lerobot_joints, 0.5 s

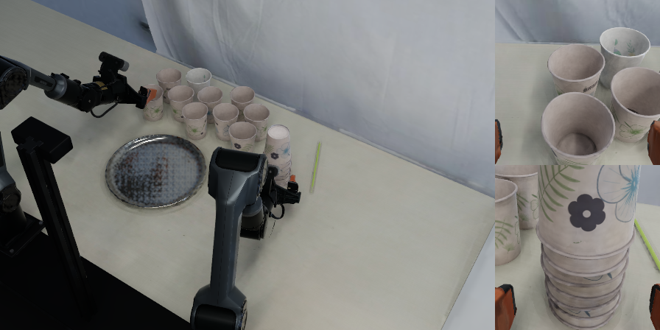R joints 10 121 -36 -1 -63 0, 434 -158 59, 91 28 -31, 31 -95 2, 93. L joints -4 104 -47 -4 -23 4, 463 275 135, 88 -2 -47, -2 -100 1, 96. Camera -496 -666 1215, 59 36 -72, 53 -85 0
{"right_j1.pos": 10.4, "right_j2.pos": 121.1, "right_j3.pos": -36.2, "right_j4.pos": -0.5, "right_j5.pos": -63.2, "right_j6.pos": -0.5, "right_grip.pos": 94, "left_j1.pos": -4.3, "left_j2.pos": 103.7, "left_j3.pos": -46.6, "left_j4.pos": -3.5, "left_j5.pos": -23.3, "left_j6.pos": 4.0, "left_grip.pos": 96}

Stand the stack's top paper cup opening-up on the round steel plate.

{"right_j1.pos": 12.5, "right_j2.pos": 96.9, "right_j3.pos": -33.6, "right_j4.pos": 6.2, "right_j5.pos": -43.3, "right_j6.pos": -3.0, "right_grip.pos": 95, "left_j1.pos": -4.3, "left_j2.pos": 103.7, "left_j3.pos": -46.6, "left_j4.pos": -3.5, "left_j5.pos": -23.3, "left_j6.pos": 4.0, "left_grip.pos": 96}
